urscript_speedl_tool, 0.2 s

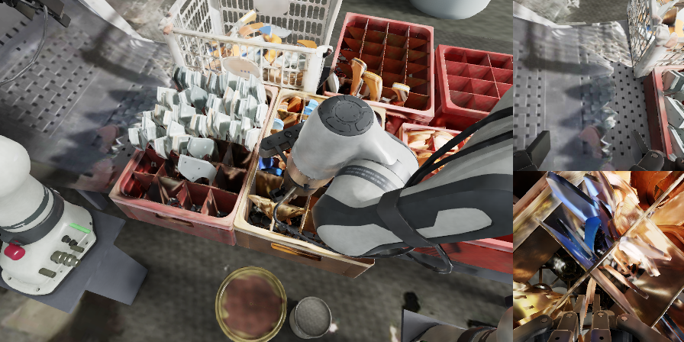R 81 615 315, -10 98 18, 88 0 47, 13. L -444 348 604, 12 90 42, 95 2 -31, 88. Camera 718, 0 85 53, 100 0 0

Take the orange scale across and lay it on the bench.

speedl(in_tool([0.002, 0.007, 0.013, -0.04, 0.02, 0.00]), a=5) # right
rq_move(217) # right
speedl(in_tool([0.000, 0.000, 0.000, 0.00, 0.00, 0.00]), a=5) # left
rq_move(0) # left
